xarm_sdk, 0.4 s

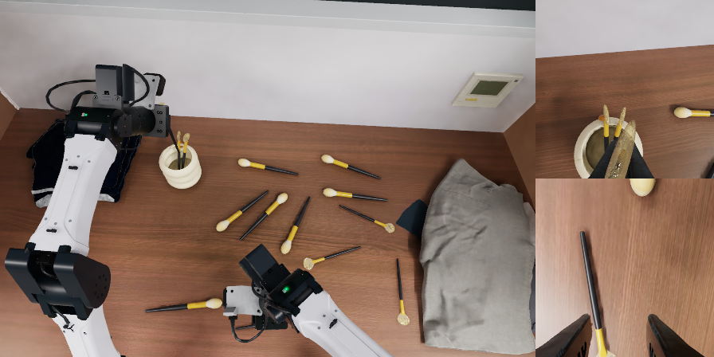R 174 -40 98, 1 27 -96, 100 8 3, 33. L 553 206 261, 64 -19 -74, -15 -98 13, 7. Camera 65 -45 903, 47 0 -88, 5 -100 2
right.set_servo_cartesian([174.4, -39.5, 97.9, 177.9, -15.3, 95.0])
right.set_gripper_position(311)
left.set_servo_cartesian([553.0, 206.0, 260.8, 170.4, -41.4, -2.4])
left.set_gripper_position(61)

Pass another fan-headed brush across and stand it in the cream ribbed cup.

right.set_servo_cartesian([149.1, -53.2, 56.2, 179.2, -2.3, 99.9])
right.set_gripper_position(313)
left.set_servo_cartesian([558.7, 212.7, 186.2, 178.7, -38.7, -8.0])
left.set_gripper_position(0)
